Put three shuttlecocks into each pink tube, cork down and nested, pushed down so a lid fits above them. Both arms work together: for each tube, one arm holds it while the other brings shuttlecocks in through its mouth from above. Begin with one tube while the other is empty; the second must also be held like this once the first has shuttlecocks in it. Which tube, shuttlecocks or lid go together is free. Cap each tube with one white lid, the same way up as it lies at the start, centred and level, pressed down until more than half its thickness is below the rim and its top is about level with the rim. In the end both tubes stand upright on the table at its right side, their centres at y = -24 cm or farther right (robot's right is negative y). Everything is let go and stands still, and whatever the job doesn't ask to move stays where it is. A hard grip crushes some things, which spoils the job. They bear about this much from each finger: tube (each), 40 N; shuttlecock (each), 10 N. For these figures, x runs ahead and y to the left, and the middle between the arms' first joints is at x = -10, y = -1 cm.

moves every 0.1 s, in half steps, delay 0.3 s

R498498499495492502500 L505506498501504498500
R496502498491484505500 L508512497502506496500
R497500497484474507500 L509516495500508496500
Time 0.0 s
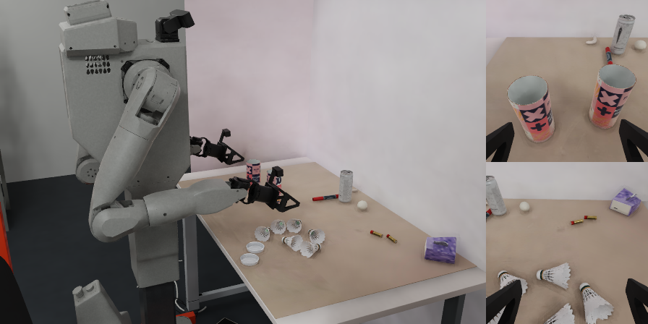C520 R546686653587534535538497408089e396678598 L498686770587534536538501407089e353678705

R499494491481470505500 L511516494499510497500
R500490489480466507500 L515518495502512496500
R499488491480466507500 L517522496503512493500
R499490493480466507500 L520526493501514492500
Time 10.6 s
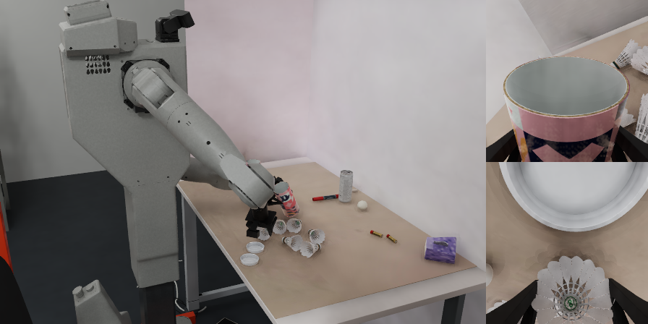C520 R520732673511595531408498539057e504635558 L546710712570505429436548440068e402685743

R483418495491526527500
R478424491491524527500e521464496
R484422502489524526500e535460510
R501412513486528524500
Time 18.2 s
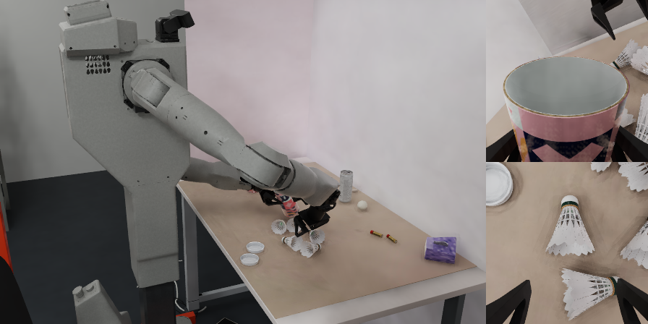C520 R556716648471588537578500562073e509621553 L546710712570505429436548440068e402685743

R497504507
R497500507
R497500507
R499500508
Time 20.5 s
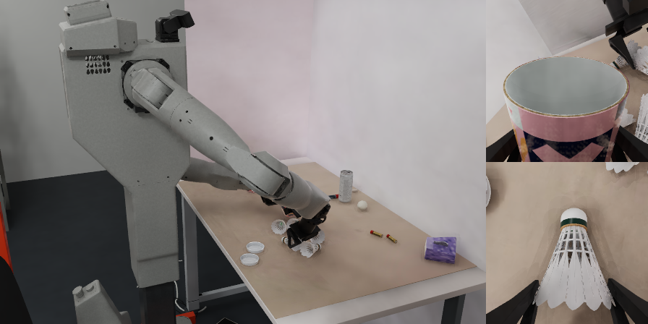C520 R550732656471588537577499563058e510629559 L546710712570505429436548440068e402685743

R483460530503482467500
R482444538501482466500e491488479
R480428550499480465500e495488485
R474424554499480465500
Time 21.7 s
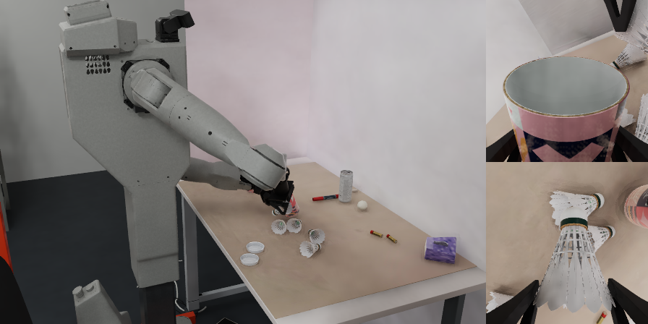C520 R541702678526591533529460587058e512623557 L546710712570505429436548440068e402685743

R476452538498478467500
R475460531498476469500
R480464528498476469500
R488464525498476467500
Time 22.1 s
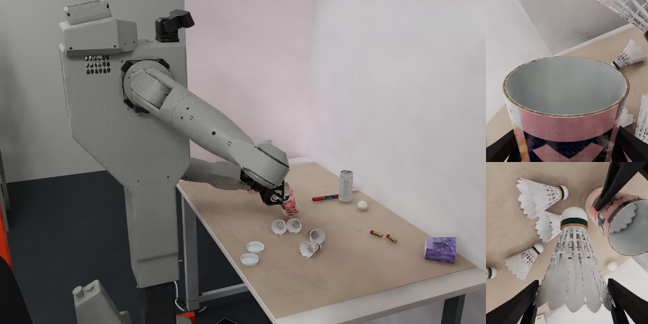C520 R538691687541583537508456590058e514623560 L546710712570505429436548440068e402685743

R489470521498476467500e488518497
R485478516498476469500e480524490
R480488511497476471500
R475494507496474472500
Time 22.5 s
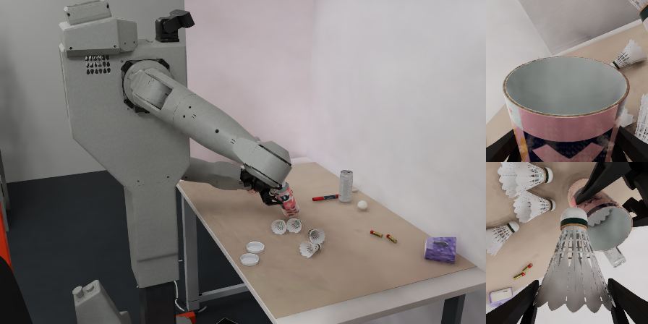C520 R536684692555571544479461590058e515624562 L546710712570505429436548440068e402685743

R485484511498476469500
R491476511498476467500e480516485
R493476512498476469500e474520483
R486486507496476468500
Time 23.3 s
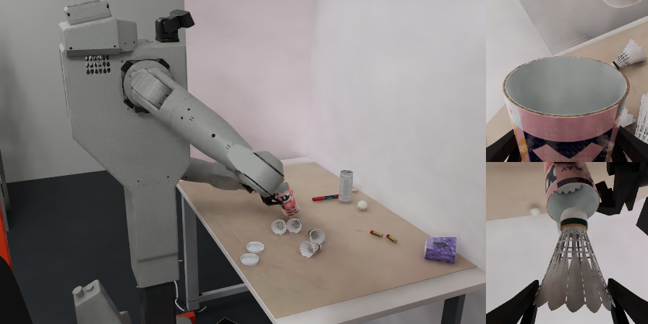C520 R531678698563546562438482577058e510629559 L546710712570505429436548440068e402685743

R492490503497478471500
R491504496493482474500
R501498498496488479500
R504492502498490484500
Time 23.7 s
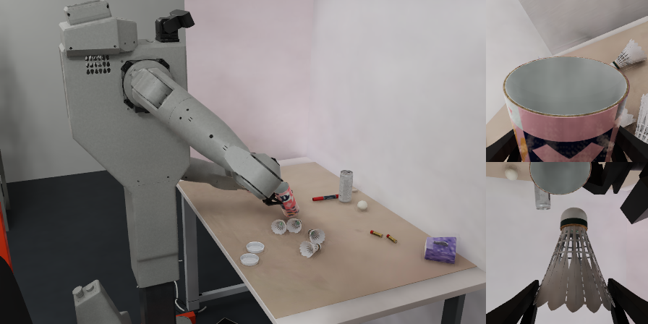C520 R529672702560530575422501562058e508629557 L546710712570505429436548440068e402685743

R507494499497496492500e492502493
R506498496e491504494
R503506493
R498508495
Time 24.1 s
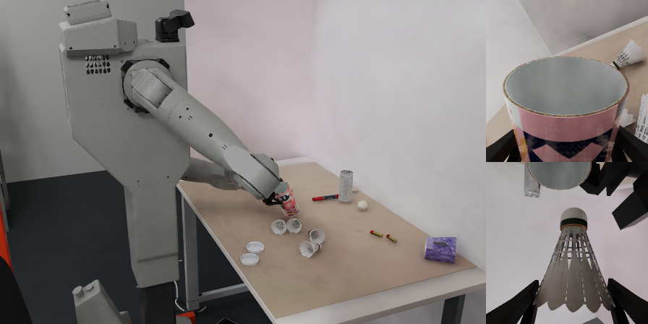C520 R528671703557524578418511556058e507629555 L546710712570505429436548440068e402685743

R502502496
R502502496
R502502496
hold
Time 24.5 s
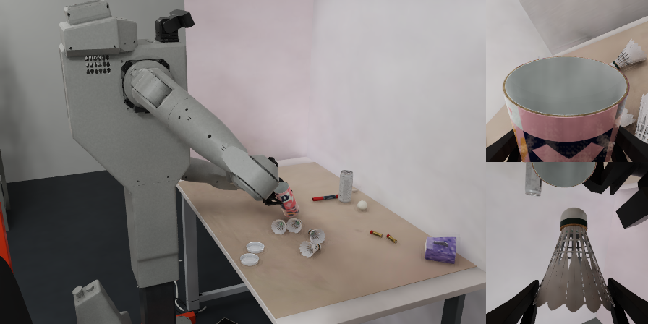C520 R529671702558525578418511557058e506629555 L546710712570505429436548440068e402685743

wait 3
R508520507506500496500
R516540515509500493500
R524564521506500496500
R519566532505498498500
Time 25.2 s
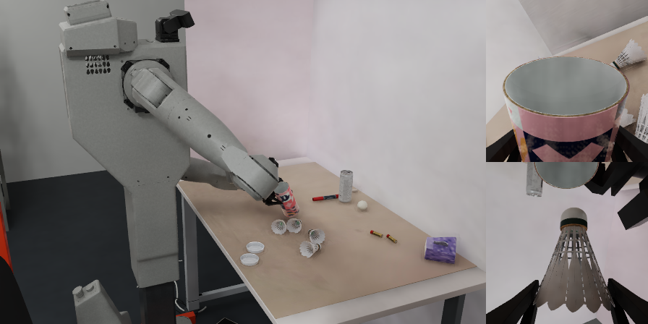C520 R530671702558523578419512557058e506630556 L546710712570505429436548440068e402685743

R518548531505498498500
R519552527
R521558528
R516548524
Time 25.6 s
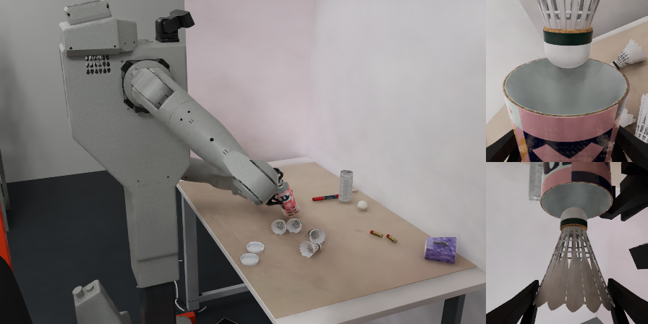C520 R535684705559519578420513558058e506635560 L546710712570505429436548440068e402685743

R509534521
R506524517
R505514513503500499517
R501504509501500498517
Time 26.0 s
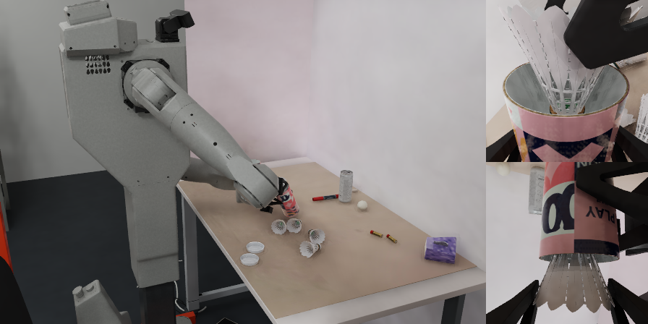C520 R539693708559519578419513558058e507640565 L546710712570505429436548440068e402685743

R502486486495502507510
R509476463490504513500
R513476441487506516500
R527484423484510517500
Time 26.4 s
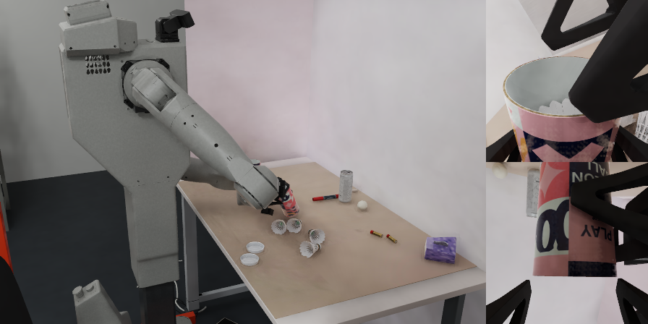C520 R539696709559521578419512558073e507639565 L546710712570505429436548440068e402685743

R525490424484508517500
R514496428485506516500
R513502430485508516500e475468451
R514508428486508518500e474470453
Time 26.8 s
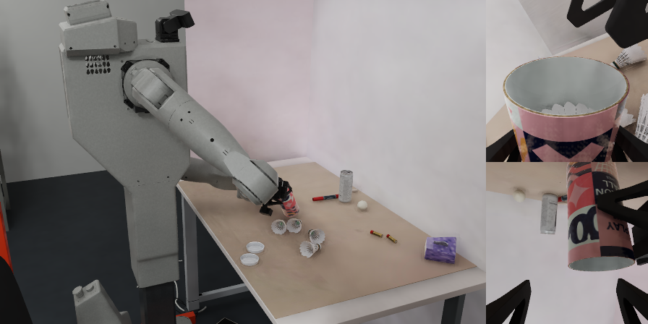C520 R541695696559538572421508561073e505632557 L546710712570505429436548440068e402685743

R505508450490504513500
R500516448488504513500
R504512441487506516500
R508510432486506518500
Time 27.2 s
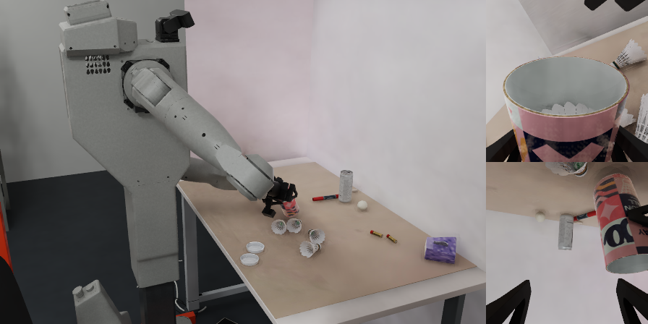C520 R545695684558549565423506564073e502626549 L546710712570505429436548440068e402685743

R511504451492506510500
R517502448490506509500
R511508442488506514500
R513508432486508518500
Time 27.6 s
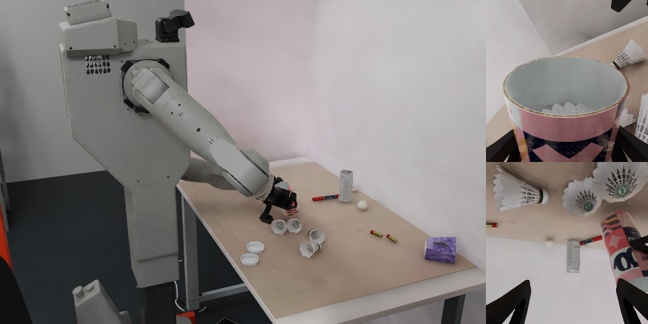C520 R545700670553562557425503566073e499620543 L546710712570505429436548440068e402685743

R513500451492506510500
R516500450490506509500
R513508443488506514500
R515510432486506518500
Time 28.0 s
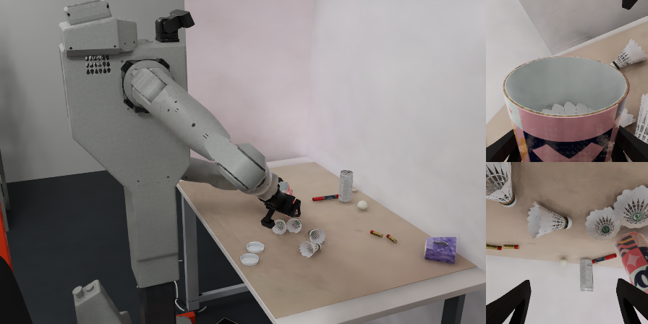C520 R547703659549572549428501570073e497615538 L546710712570505429436548440068e402685743

R518502451490506509500
R524508445488508508500
R519516443488506514500
R520520439487506516500
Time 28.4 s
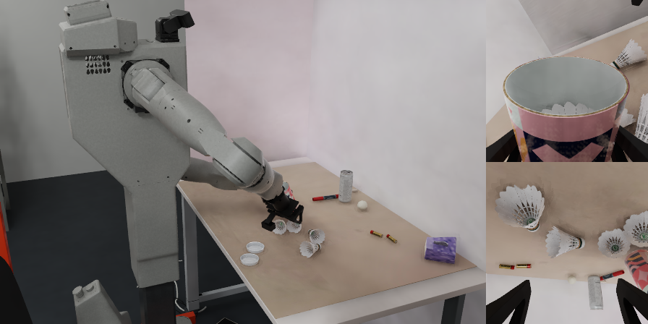C520 R547705648542581541430500571073e494611535 L546710712570505429436548440068e402685743

R525526465493506508500e497512501
R527530487495504502500e503524510
R514542502
R498546506498500506500
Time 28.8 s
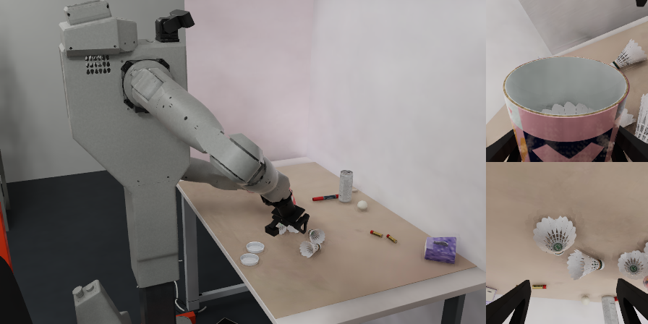C520 R551708638536587533433500574073e493609534 L546710712570505429436548440068e402685743

R500530511
R505512509
R508508507
R509510510
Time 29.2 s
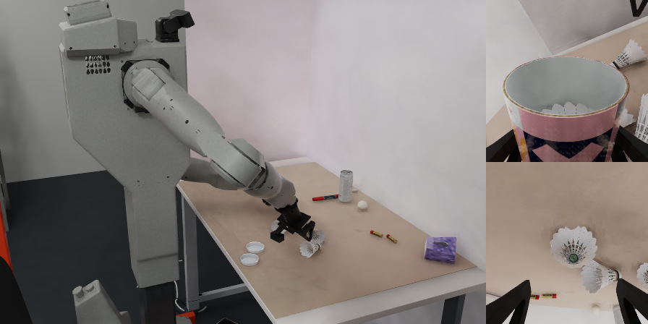C520 R553714637535588531434500575073e494612535 L546710712570505429436548440068e402685743

R511512511
R508512512
R507512514
R506510511
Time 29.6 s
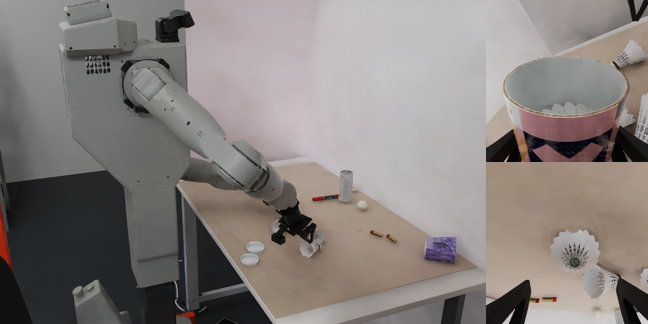C520 R555717638535589530434500575073e495614536 L546710712570505429436548440068e402685743

R503506510
R501502507
R502500505
R502500505
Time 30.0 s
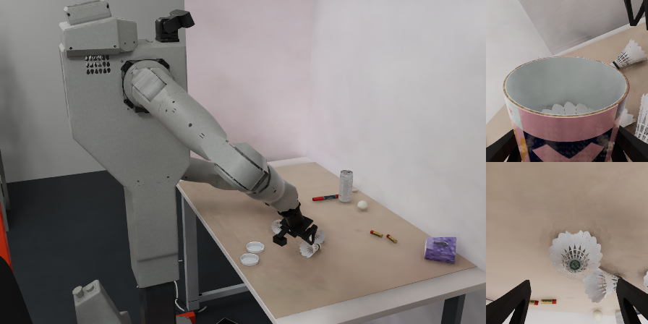C520 R556718639535589530434500575073e496615538 L546710712570505429436548440068e402685743

R501500503
hold
hold
hold
R506520507500498500500
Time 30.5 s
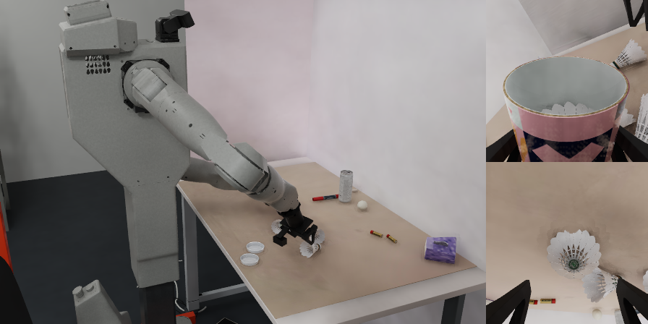C520 R556718639535588531434500575073e496616539 L546710712570505429436548440068e402685743

R510538513500494500500
R514554519
R514558523
R513546521
R508534516
R503516510499500502483
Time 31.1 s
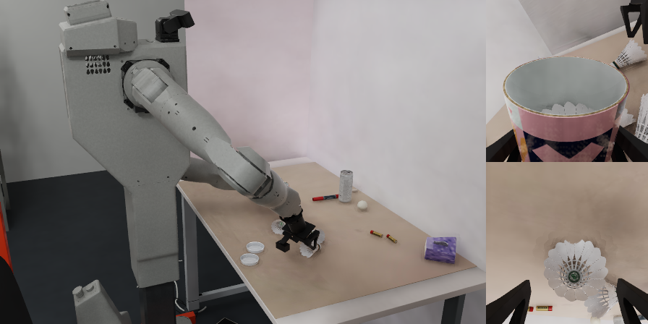C520 R559727642535588532432501573073e498620542 L546710712570505429436548440068e402685743

R502504501499500502483
R501500498500500500491
hold
R497472503496502509500
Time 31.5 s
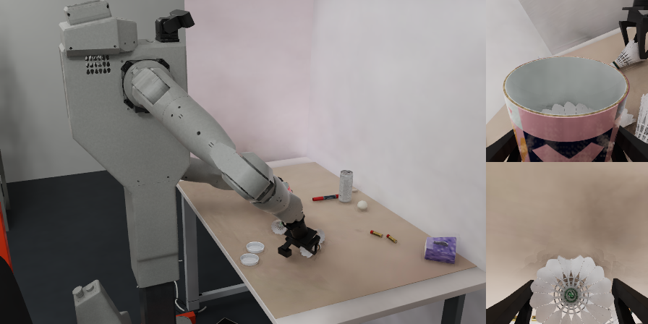C520 R560732644534588532432500573057e500624545 L546710712570505429436548440068e402685743

R491446507493504517500
R470422535490506524500
R460406561490508524500
R443412581489506526500
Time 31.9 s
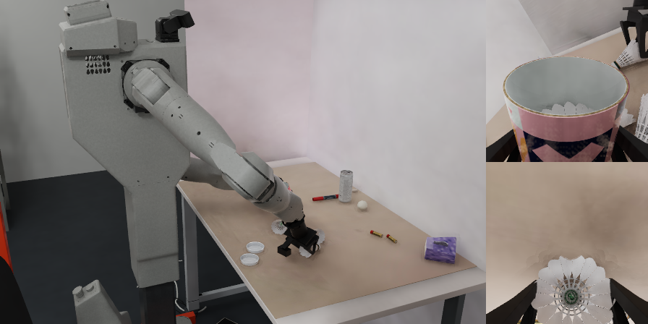C520 R557730645528592528433497574058e501624546 L546710712570505429436548440068e402685743

R433424589492504525500
R434424603492502529500
R441420601492504531500
R462410599490506530500
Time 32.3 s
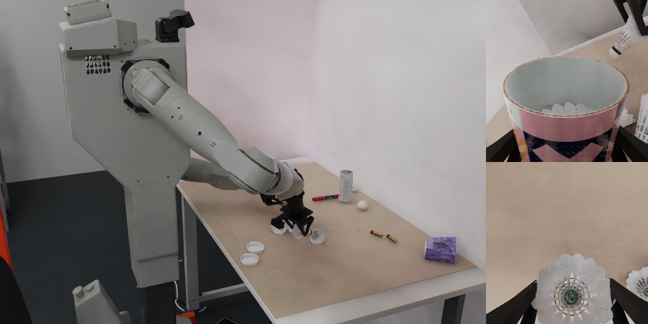C520 R549713655513598517441494580058e506623551 L546710712570505429436548440068e402685743

R476398601489506532500
R473398603488506534500e578474601
R475400604486508535500e579466608
R464404604486510535500e575462613
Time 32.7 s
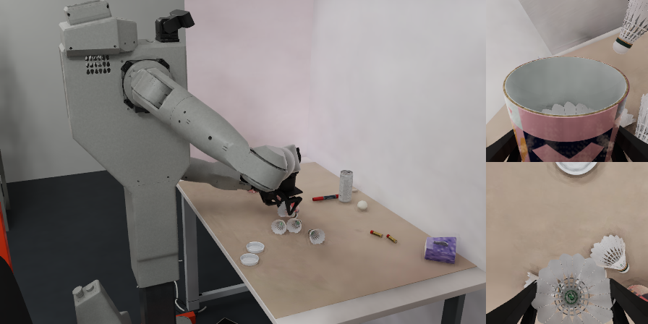C520 R538699671490599509447487584058e515624564 L546710712570505429436548440068e402685743

R460404609486508533500e568460614
R468424589491504522500e552462590
R481450562495502511500
R494478526
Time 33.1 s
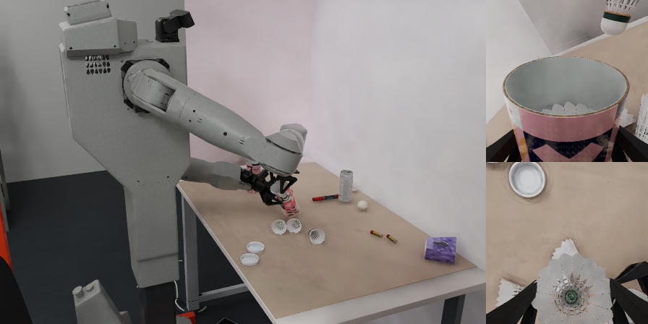C520 R531684687467594500456484588058e527620579 L546710712570505429436548440068e402685743

R503498497
R503504493
R502500496
R502498496
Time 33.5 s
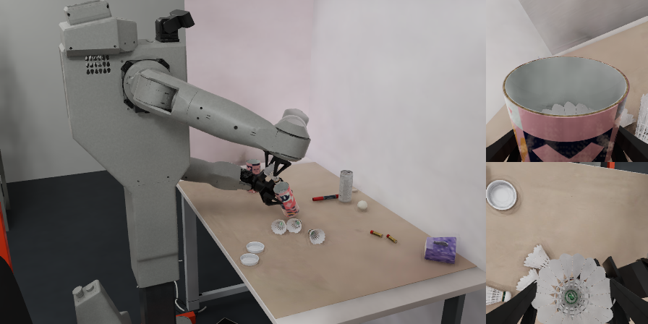C520 R528677696462593499457483589058e532616590 L546710712570505429436548440068e402685743

R502500496
R502500496
hold
hold
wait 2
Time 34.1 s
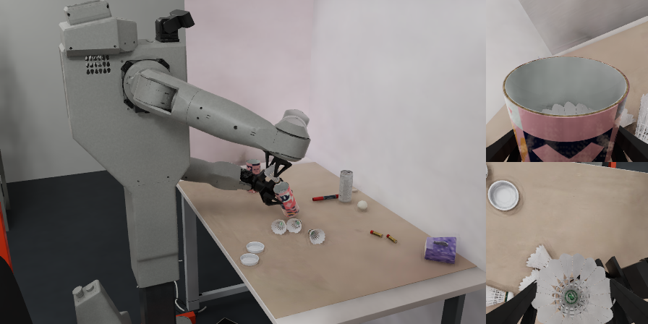C520 R529677696462593499457484589058e532616590 L546710712570505429436548440068e402685743

R502510520
R506518539
R514540545
R510556549e510512556
R507552535e508506544
R517550526
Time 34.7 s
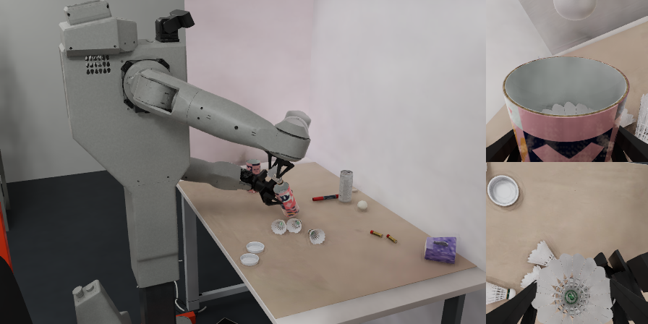C520 R532680700463593499459485590058e533617593 L546710712570505429436548440068e402685743

R526548532
R521540524
R503532519
R502528516
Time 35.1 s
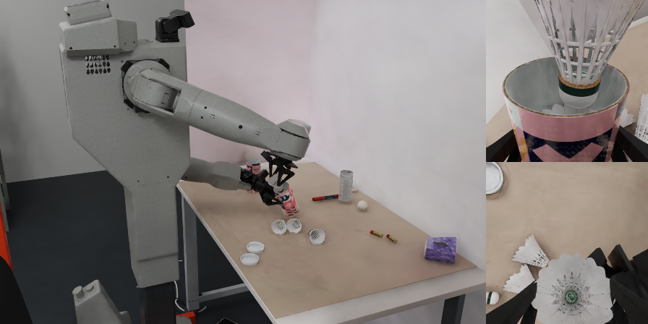C520 R536691705463593499458485590058e533620601 L546710712570505429436548440068e402685743

R504518512502498501517
R500508506500500500517
R500492489498508499510
R504480474497516497500
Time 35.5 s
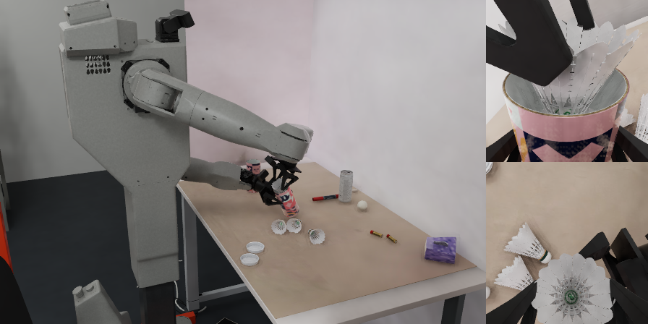C520 R537696707463593499458484590064e533623604 L546710712570505429436548440068e402685743

R496478451497526492509
R497482428495534491509
R500490448496522494505
R489502452496518494500
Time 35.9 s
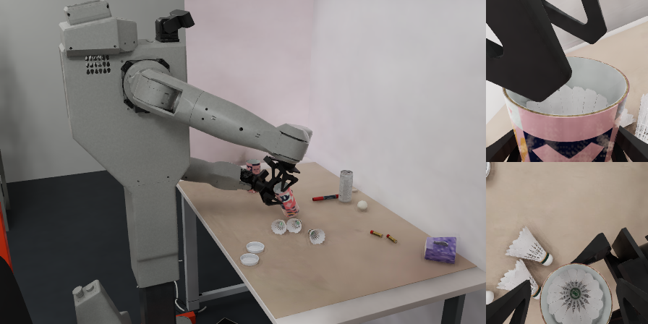C520 R536695704465594500467487594076e532622600 L546710712570505429436548440068e402685743

R473510450497524492500
R465508458499520497500
R473512444495522496500 L500478500498502504500
R479516435492530493500e467508433 L498456499495504507500
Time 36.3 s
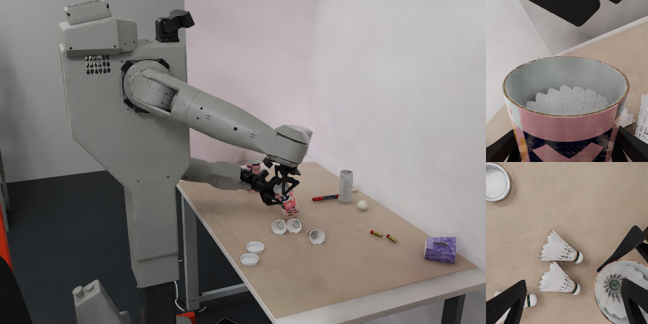C520 R535693694471596504485491598081e529620587 L546710712570505429436548440068e402685743

R472510447496522494500e470510442 L500454500497504503500
R467516448497520497500 L499452491495504507500
R470516447496522494500 L498446478493506512500
R470510451498522495500 L497438471492508510500
